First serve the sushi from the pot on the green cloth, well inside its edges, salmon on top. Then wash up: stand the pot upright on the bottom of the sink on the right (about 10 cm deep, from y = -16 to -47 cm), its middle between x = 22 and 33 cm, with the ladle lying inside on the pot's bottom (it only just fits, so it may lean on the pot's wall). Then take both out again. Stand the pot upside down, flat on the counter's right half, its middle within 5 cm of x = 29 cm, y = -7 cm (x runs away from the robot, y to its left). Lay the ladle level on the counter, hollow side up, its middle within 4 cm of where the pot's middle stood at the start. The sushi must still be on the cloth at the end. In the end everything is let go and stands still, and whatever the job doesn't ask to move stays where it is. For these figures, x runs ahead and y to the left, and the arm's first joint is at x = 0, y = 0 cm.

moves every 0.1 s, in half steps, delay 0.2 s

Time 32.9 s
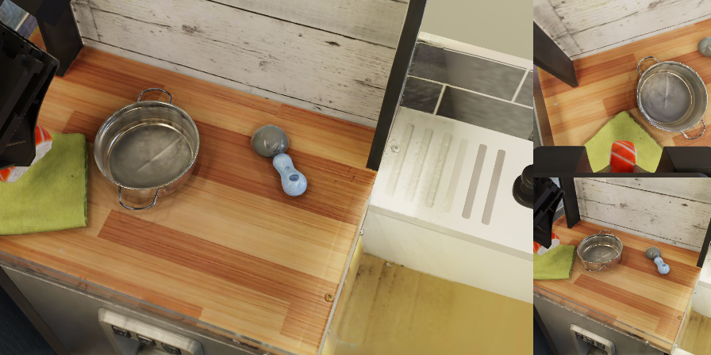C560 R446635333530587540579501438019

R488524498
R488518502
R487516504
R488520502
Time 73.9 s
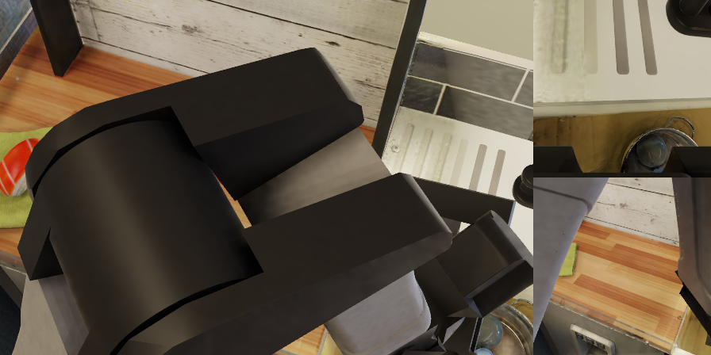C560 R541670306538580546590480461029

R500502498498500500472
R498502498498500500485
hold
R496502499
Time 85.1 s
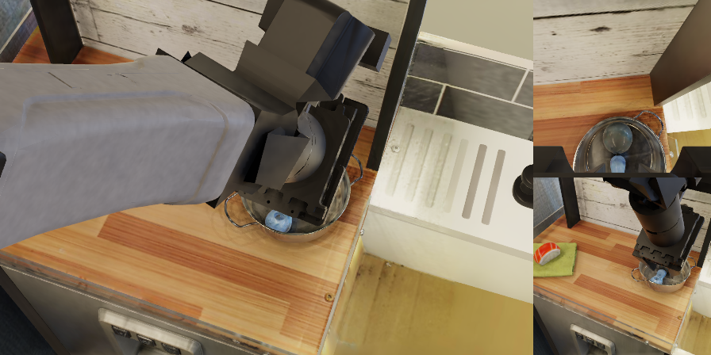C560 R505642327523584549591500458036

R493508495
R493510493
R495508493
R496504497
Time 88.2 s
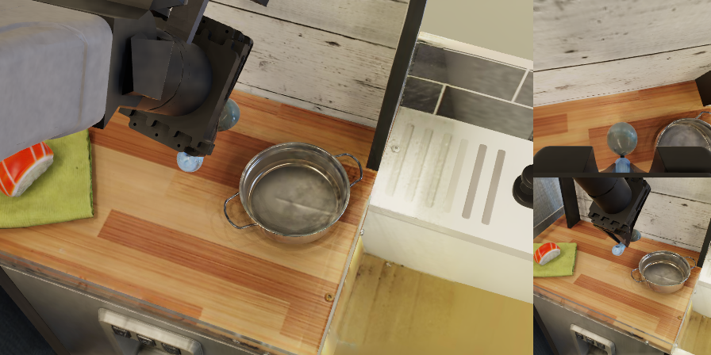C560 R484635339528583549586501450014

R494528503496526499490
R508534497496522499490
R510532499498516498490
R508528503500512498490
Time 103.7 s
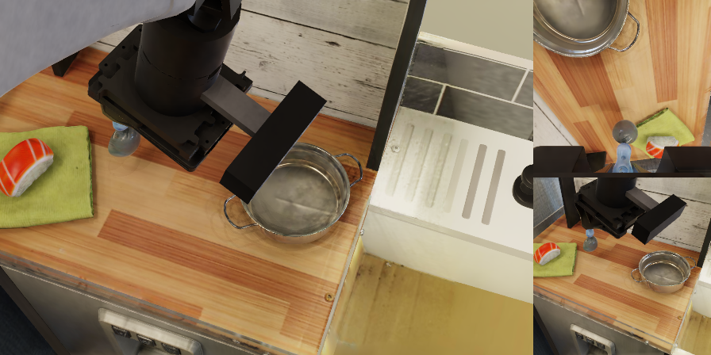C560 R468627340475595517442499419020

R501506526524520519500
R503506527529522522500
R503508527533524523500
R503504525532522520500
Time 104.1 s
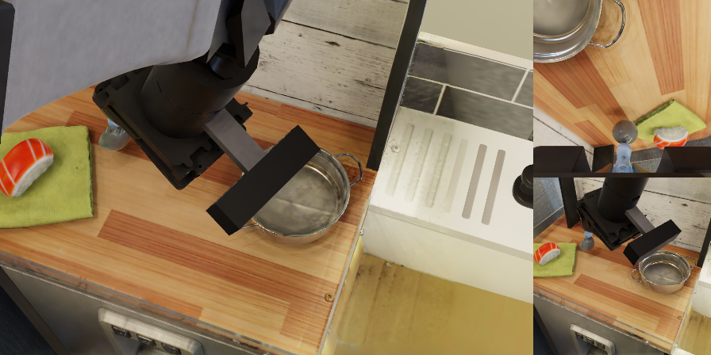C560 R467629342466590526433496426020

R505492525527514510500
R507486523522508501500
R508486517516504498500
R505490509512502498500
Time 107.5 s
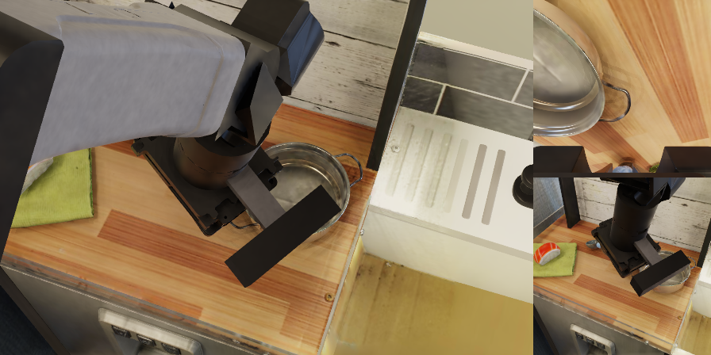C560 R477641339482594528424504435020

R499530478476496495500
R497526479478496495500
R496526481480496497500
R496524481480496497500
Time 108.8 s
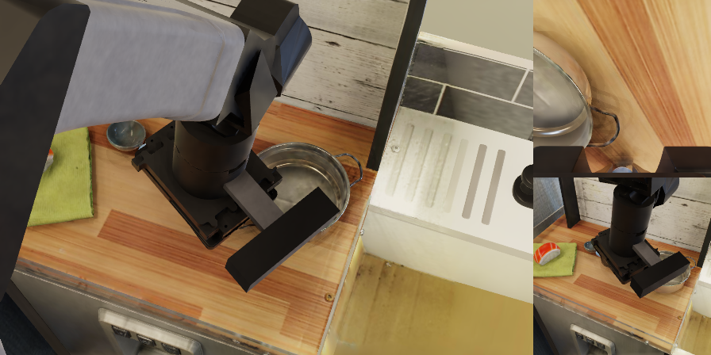C560 R477646335486598515425499434020

R499498504502500500514
R499496504
R499496504
R499496504
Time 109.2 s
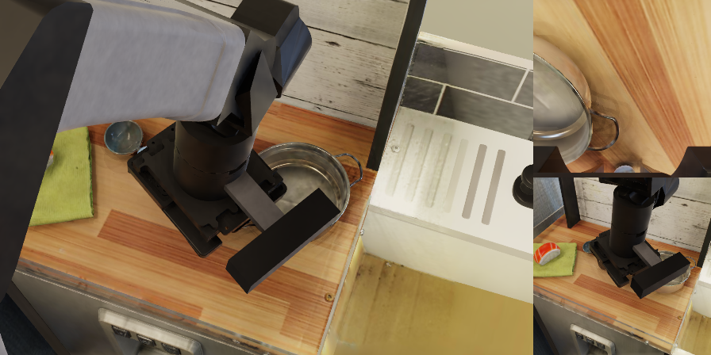C560 R477647335487598514425499434040

R499496504
R499452506517500492500
R501406506532500484500
R504410501525488475500
R507434495510478467500
R506480483489470464500
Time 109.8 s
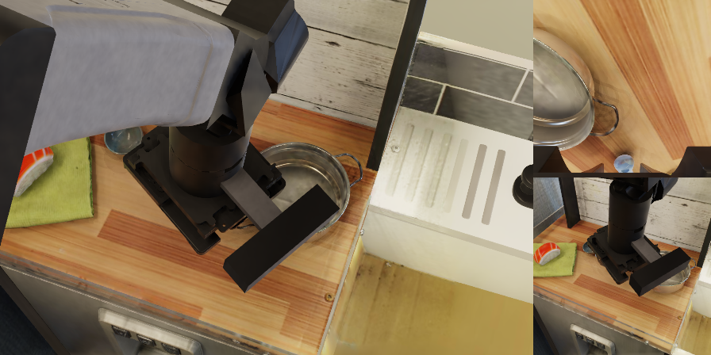C560 R478641335490597520425506434040

R509500475477468463500
R517496476475468458505
R523494477475468456505
R521496477473466456505
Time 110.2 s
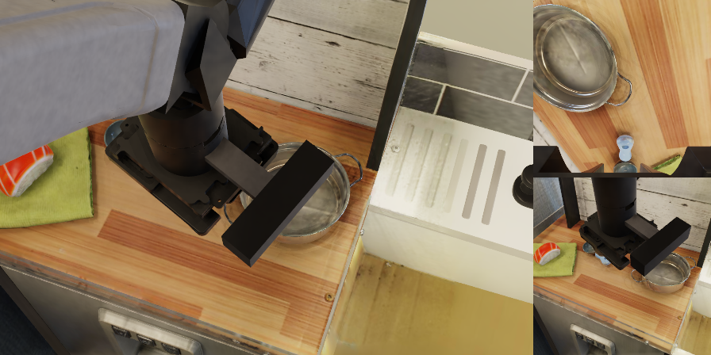C560 R477636334502598519437516424040

R522498473471466456500
R524498473473466456500
R525498475473468456500
R525496475475468456500
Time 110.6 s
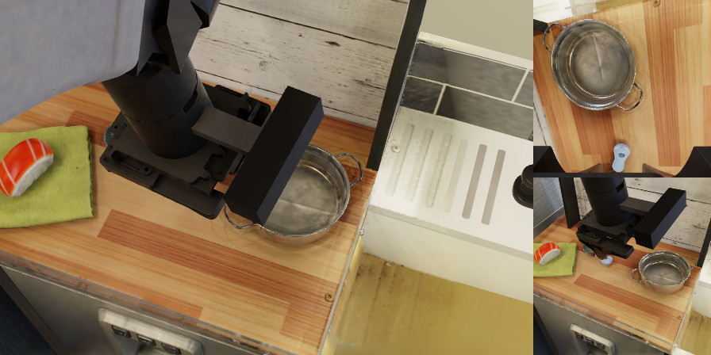C560 R479635331520598510455518413045

R525494479480468455500
R527492481482470453505
R527492479484470452505
R525494477486470452500
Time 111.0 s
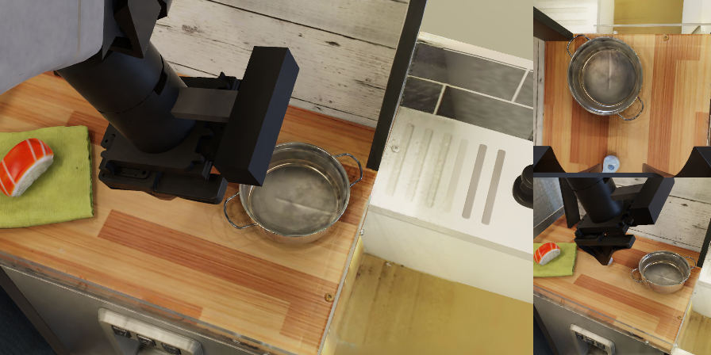C560 R480635329537593505474515405046

R525494475490470450500
R528488484499470449500
R529480496507470448500
R530474504511470449500
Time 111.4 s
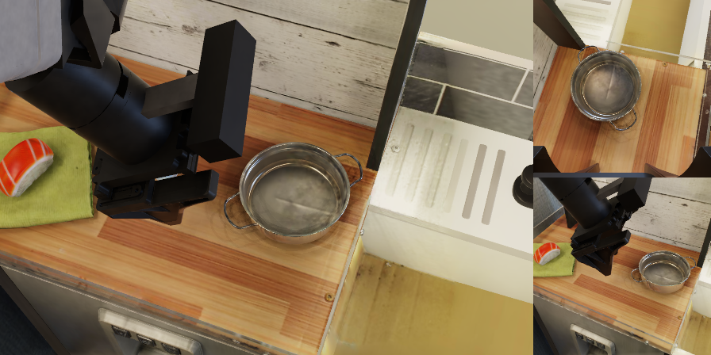C560 R481637323555583502493507400049

R527474508515468449500
R527474510517468448500
R525474509519468448500
R523472513521470448500
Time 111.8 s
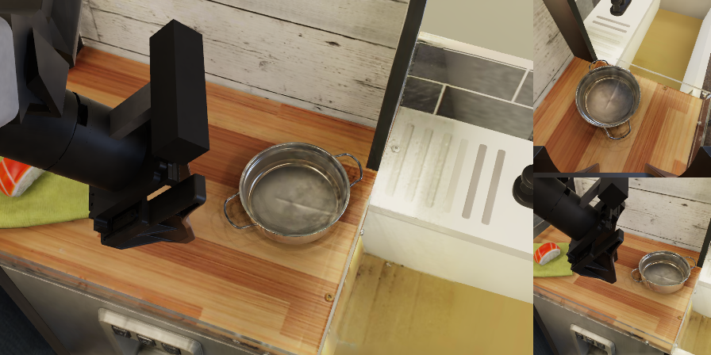C560 R484637320571569512512504401049

R522470515523470449500
R520468519524474457500
R518466520523480465500
R513464524522484469500
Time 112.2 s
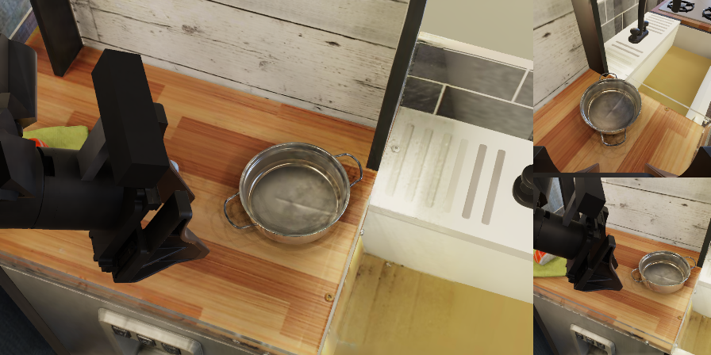C560 R486638317582549528533500405049

R509466523522484473500
R508470517519486476500
R506470515519488478500
R506468517521488481500
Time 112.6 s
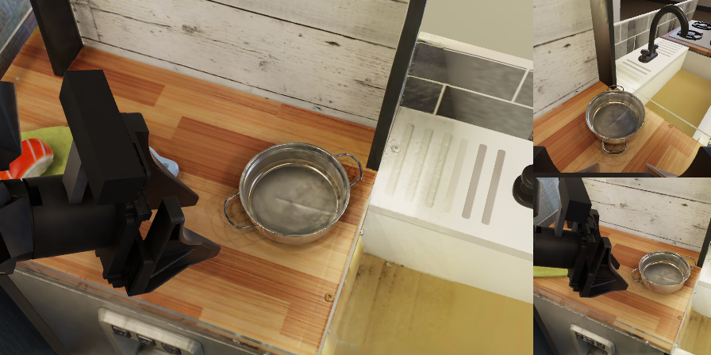C560 R487637317585539537541498409049

R504470515520488482500
R504472513518490482500
R502470512518490484500
R500472514518494488500
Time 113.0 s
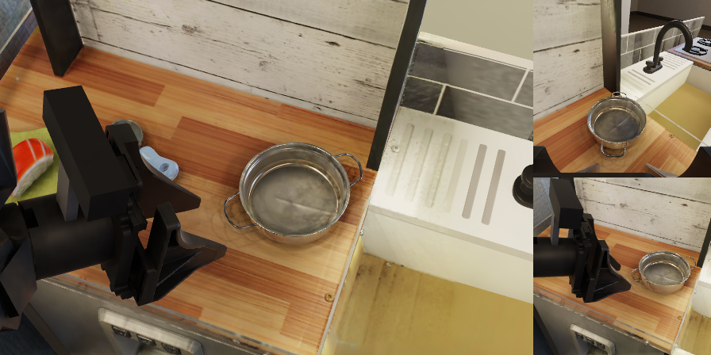C560 R488636317585530543547496412049

R501478510513496492500
R501484508511498495500
R501488504508500497500
R502492500506500499500
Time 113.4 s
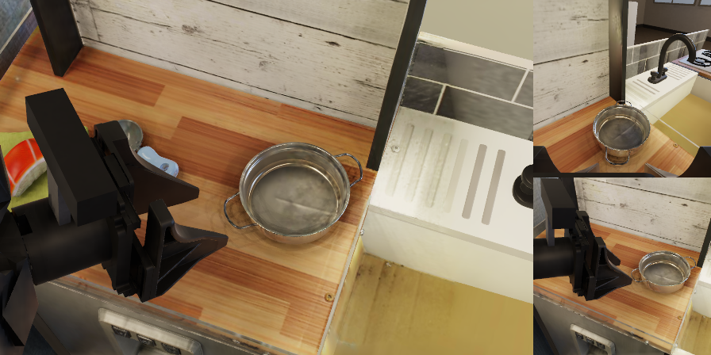C560 R488634318585524548550497413049

R503494496506502499500
R503496496
R500496498
hold
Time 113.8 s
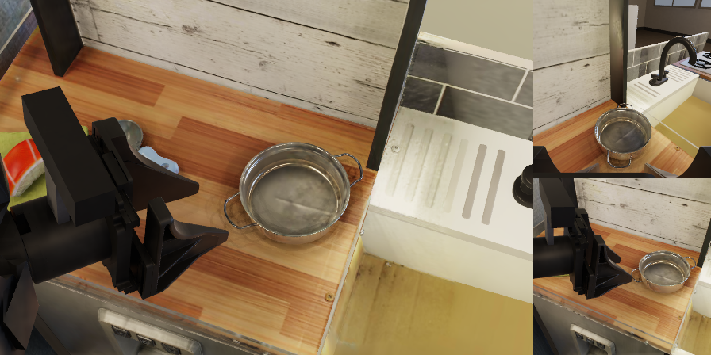C560 R488633319585522548550498413049

hold
hold
hold
R509510509500506500500
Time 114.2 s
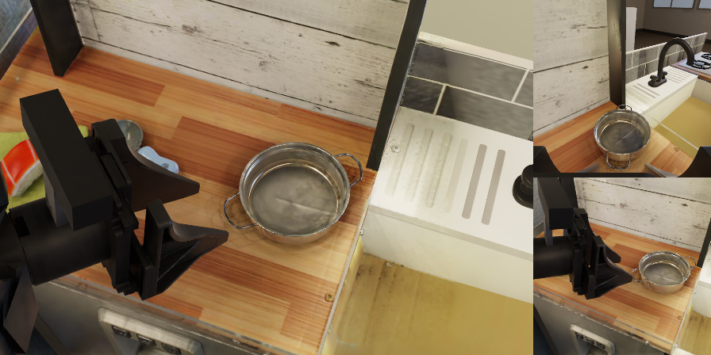C560 R488633318585521548549499413049

R516520518500512502500
R519526523500514502500
R518514531508516503500
R514496532516512502500
R514492530516510502500
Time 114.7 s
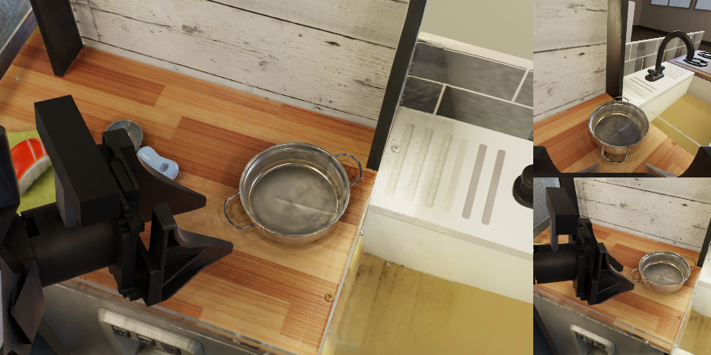C560 R489638318587523544547492412049

R517496524514506502500
R519500523510506501500
R517502522510504503500
R515504524508502503500
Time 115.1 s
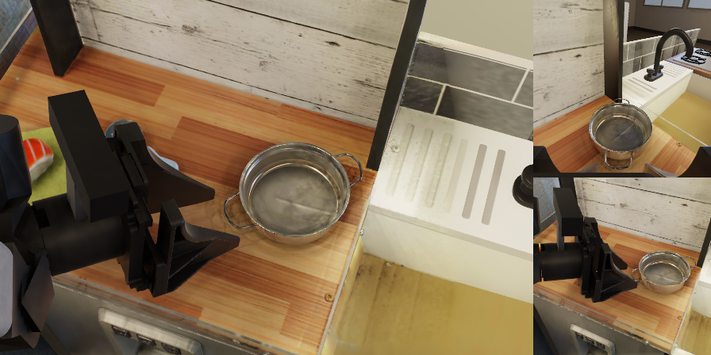C560 R492639320588522541543496410049

R513504524506500503500
R509502523
R505498523504496503500
R503496523506496503500
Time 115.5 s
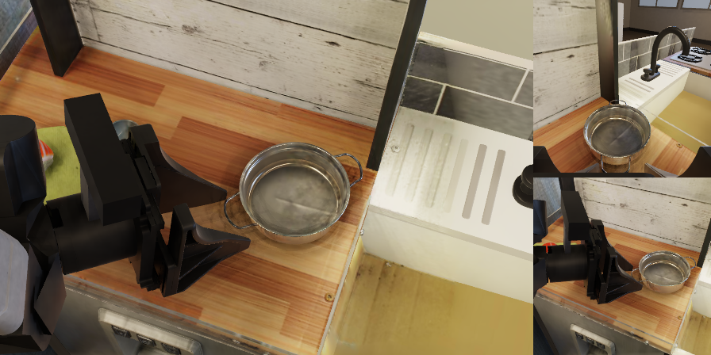C560 R493640321589521540541497409049

R504500519
R504502517
R502502512
R500498512
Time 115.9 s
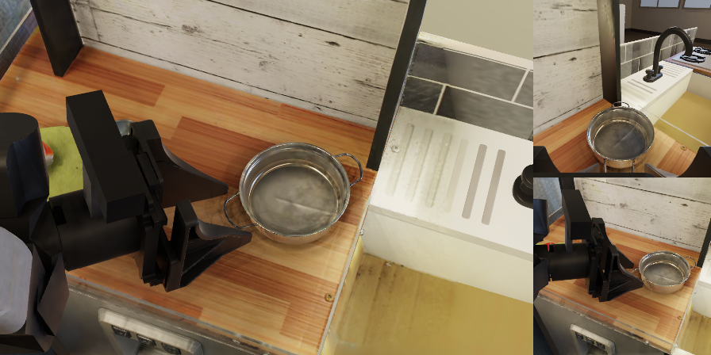C560 R494640322589521541542499409049

R499498508
hold
hold
hold
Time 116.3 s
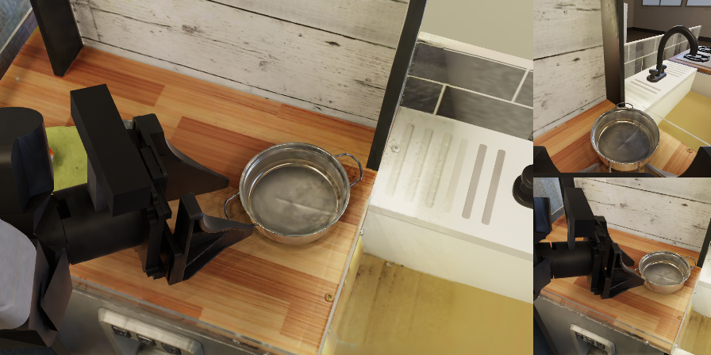C560 R494640324588521542543500410049

R500500498498502500493
R500500498498502500493
R500502498498502500487
R501504494498502500487
R501504492496502499487
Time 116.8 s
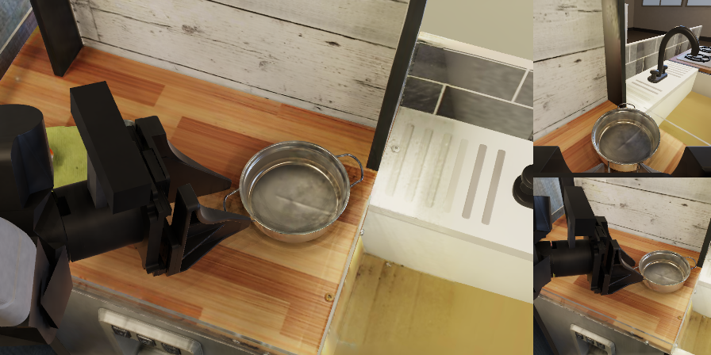C560 R494639324588521542543501410038

R501504494496500499487
R501504494496500499490
R501504494498500500487
R501504494498500500496
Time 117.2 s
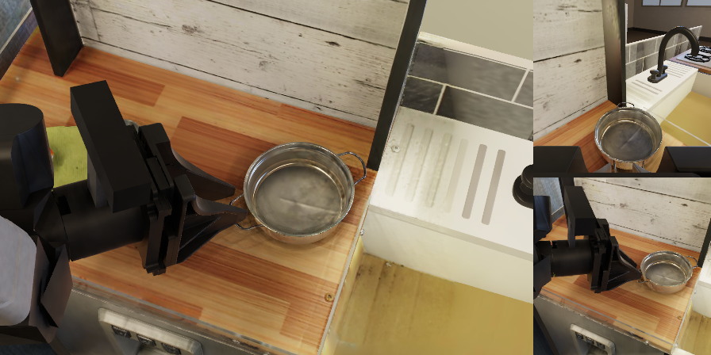C560 R494640324588521542543500410014

R501502494498500500495
R501502496
R501504496
R501502496
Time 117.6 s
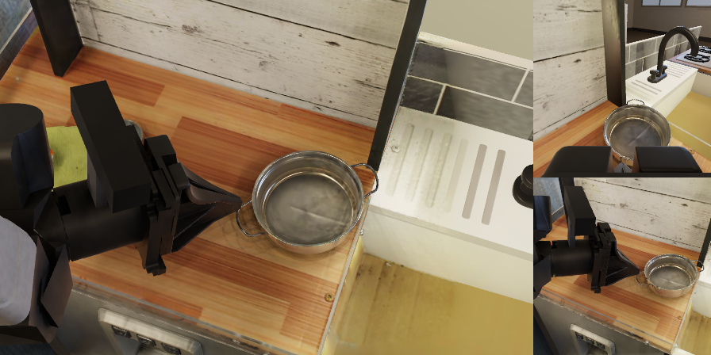C560 R494640324588521542543500410000

R501496496
R501488496
R501480494497502504500
R501470496499504506500
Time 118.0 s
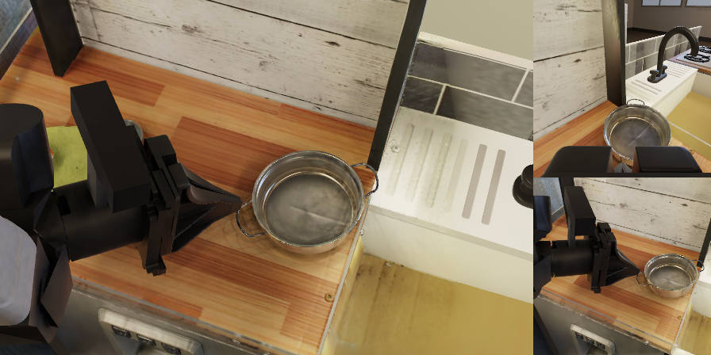C560 R494640324588521542543500410000

R500466498501504508500
R497468504501504510500
R497470504501504510500
R496472503498504512500
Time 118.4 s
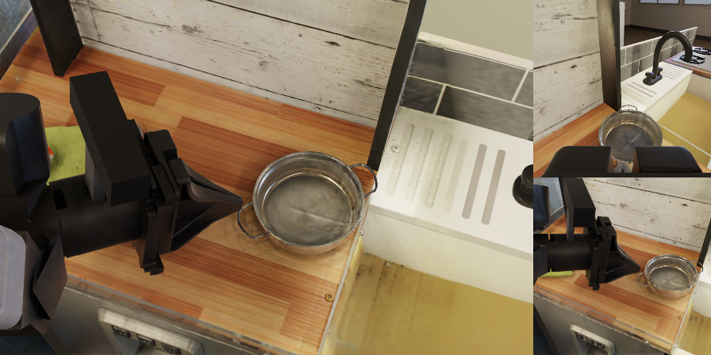C560 R494636322589523540541499409000

R496476501500506516500
R496478499499508520500
R496480497499510524500
R495484495499510526500
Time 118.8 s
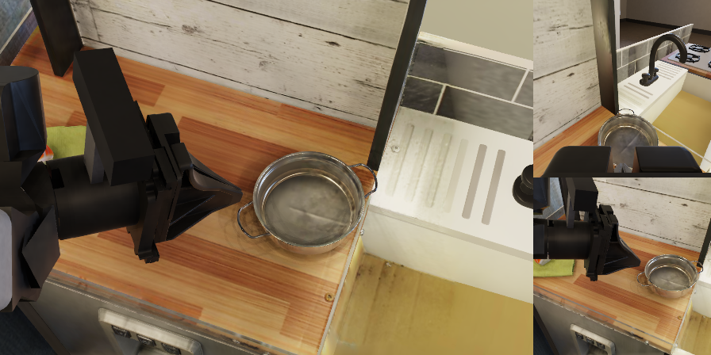C560 R494632322589528537538500408000

R493484495498512528500
R491484493498512528500
R491482493500512528500
R489482492502512529500
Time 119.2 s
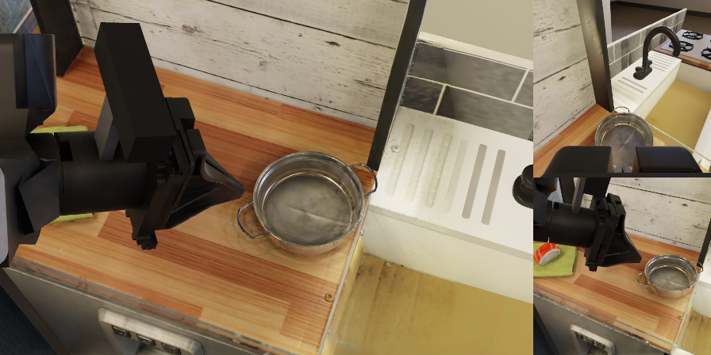C560 R494629321587538530532501405000

R489474491502516534500
R487468490503520543500
R487460490502524549500
R484464486499524552500
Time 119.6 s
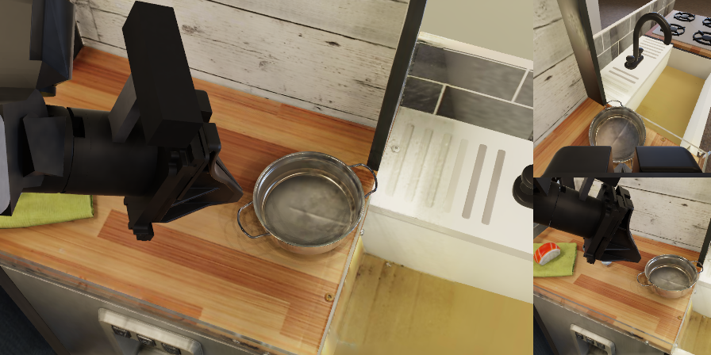C560 R494627320584550522524502403000

R479472479495524554500
R475480475493524556500
R475484477493524556500
R474484481495524556500
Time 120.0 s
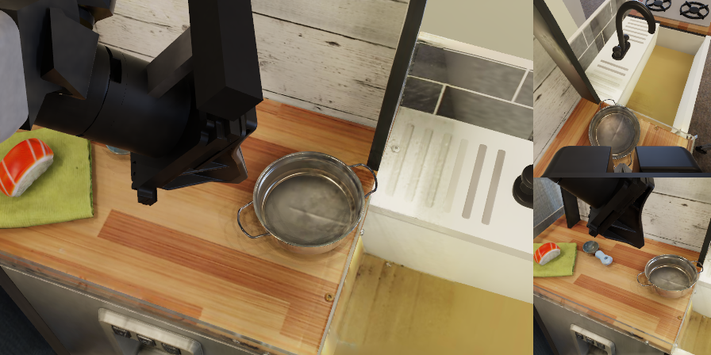C560 R495619318571569510507507401000

R473482488497524556500
R474482495501524557500
R476484501505524555500
R475486503507524553500
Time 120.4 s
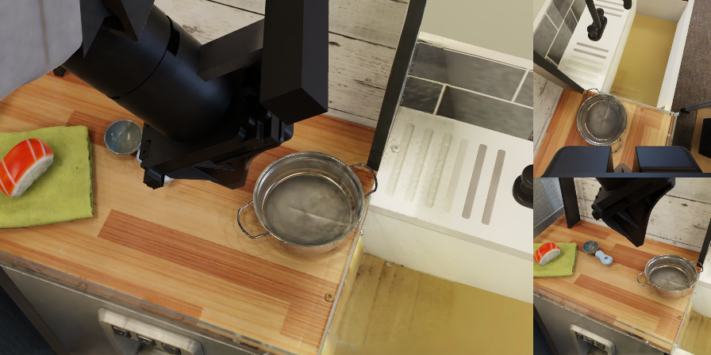C560 R495616315555583500494504400000

R477488509509524552500
R480488516514524550500
R483488522516524548500
R486488526518526547500
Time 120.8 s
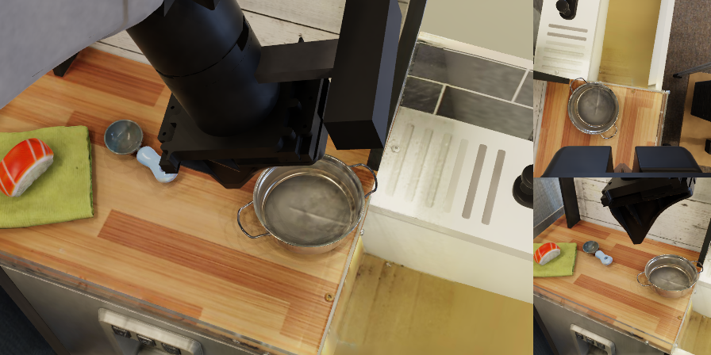C560 R494615314533594495479502402000

R488490531520526547500
R490490533522528547500
R491490535524528546500
R493490537525528544500
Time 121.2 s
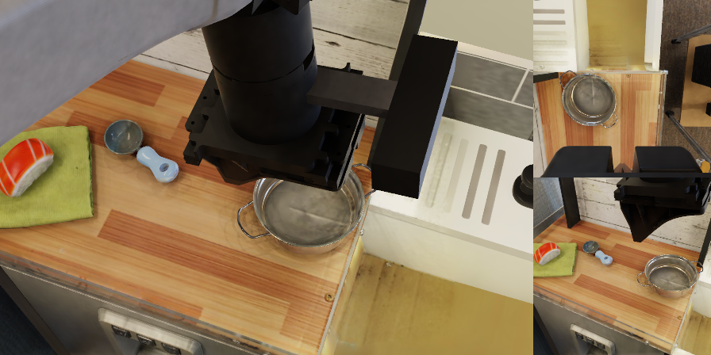C560 R494615315511599497464501407000

R493490537525526542500
R497490538527526542500
R499490536526522536500
R500492534524518531500
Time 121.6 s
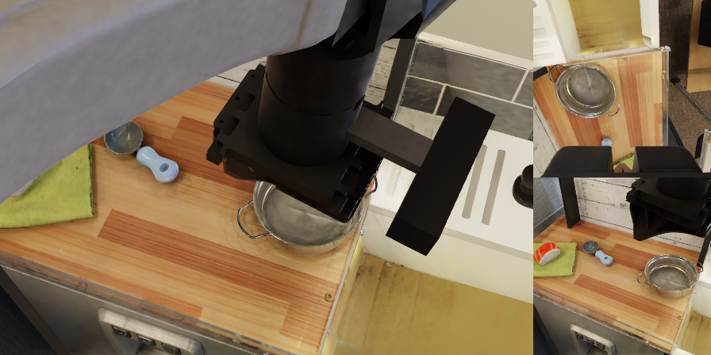C560 R494616318487599507450499414000

R500494532523514527500
R500498530523514525500
R502504529525514527500
R501510526526514530500
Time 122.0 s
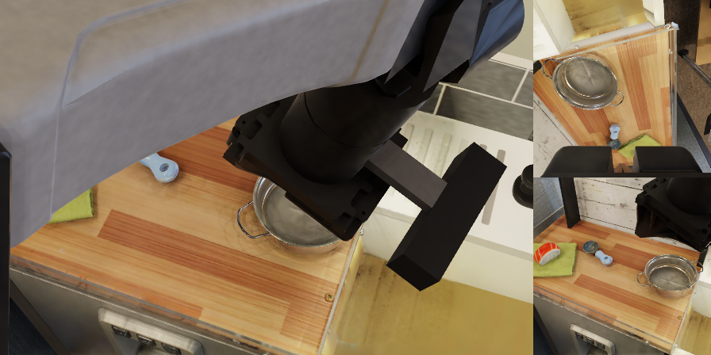C560 R494615320474595517442499418000

R499514522525512527500
R501510522522508517500
R505504523517502506500
R509502523516500498500
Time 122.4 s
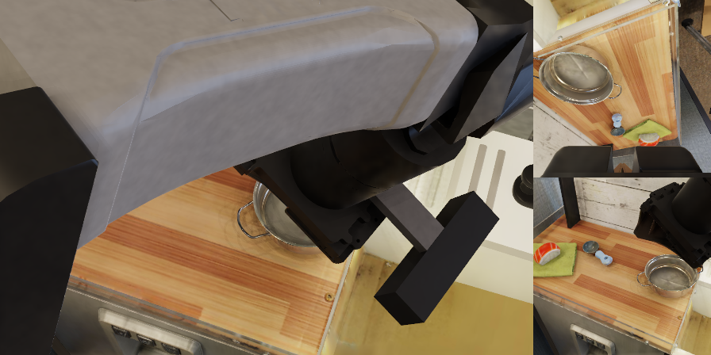C560 R493617320462589525436494423000

R512504520513498496500
R512506518511498495500
R510508515509498495500
R509508511507498495500
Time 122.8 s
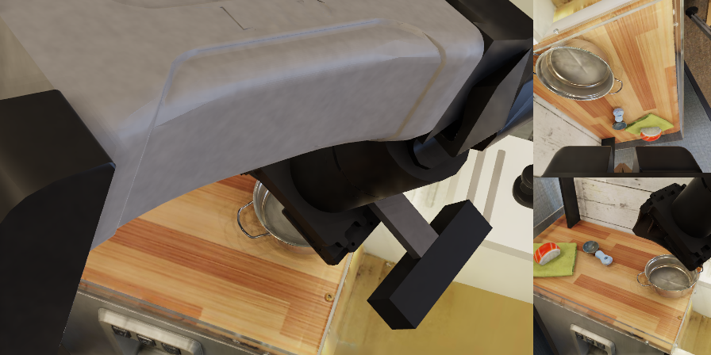C560 R492616322460587529435495424000

R507506509504498497500
R503504504
hold
hold
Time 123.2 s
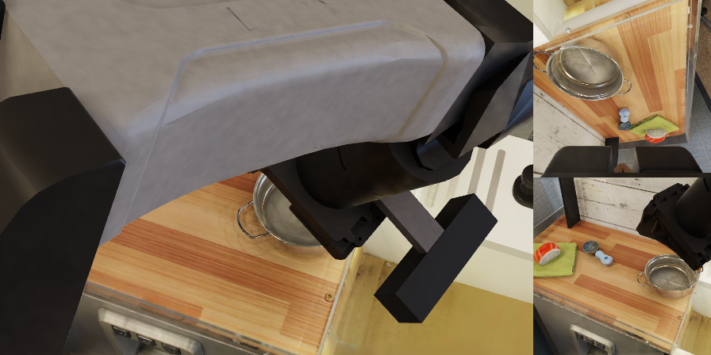C560 R494617323462587531436499423000

hold
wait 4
R497504496494492487514
R497510494487486474508
R499514492483480461513
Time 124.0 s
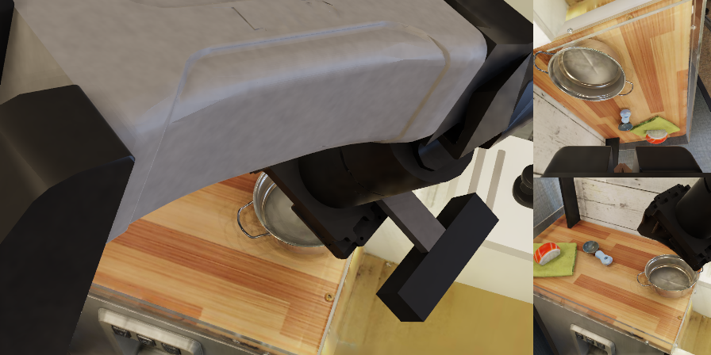C560 R494617323462587531436499423000

R501514490482474453500
R506510489481474447515
R512508485481474443500
R512508483481474441511
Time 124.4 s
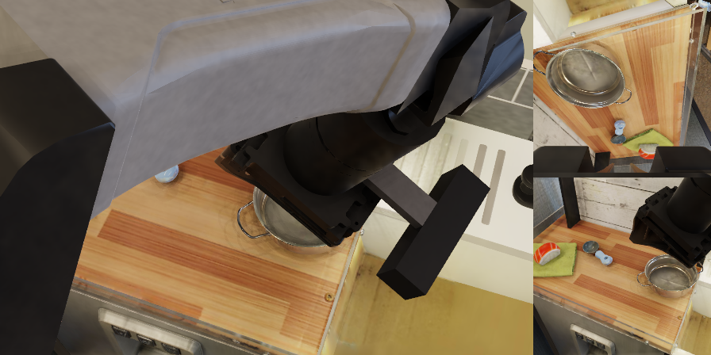C560 R492621323469593520444500417016

R514508484481474441507
R516508484483476441511
R520506486485476442506
R522504489488476440511
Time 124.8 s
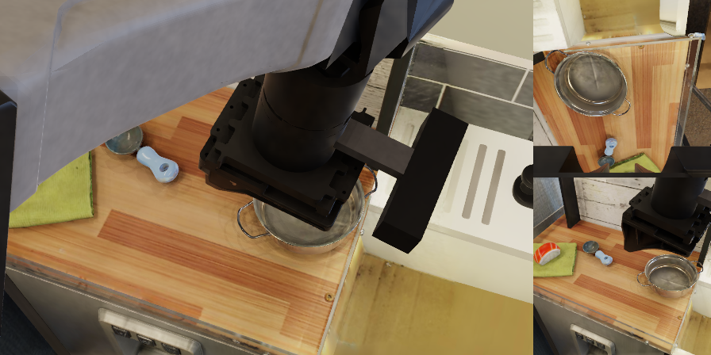C560 R491623322489599508458503409028

R523502491490478440507
R525498493492478438511
R525496493494478439506
R527496495496478439508
